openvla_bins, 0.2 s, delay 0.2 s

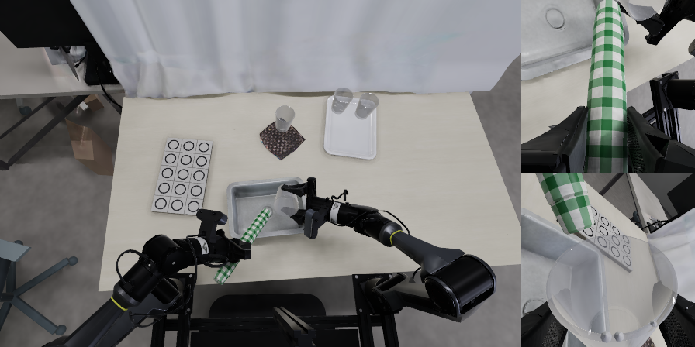R 73 74 835, -87 -20 44, -1 -90 -43, 63. L -50 181 733, 61 12 79, 79 2 -61, 32. Camera 981, 2 -36 -93

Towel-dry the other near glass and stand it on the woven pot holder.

128 128 128 127 127 128 56 128 127 130 128 128 128 0
